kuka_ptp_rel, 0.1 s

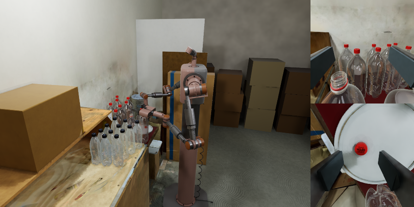R joints 142 -77 -141 -67 45 97 -116, 465 -214 78, 0 0 -100, 44 90 0, 52. L joints -79 -70 143 -122 85 37 -85, 476 182 393, 94 -32 10, -32 -95 4, 77. Camera 79 1767 1026, 13 -93 -34, -99 -14 0

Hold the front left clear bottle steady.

R: GRIP(51.8)
L: PTP_REL {A1 1.63, A2 -0.37, A3 -1.27, A4 0.51, A5 4.69, A6 -5.29, A7 -4.19}
L: GRIP(77.9)
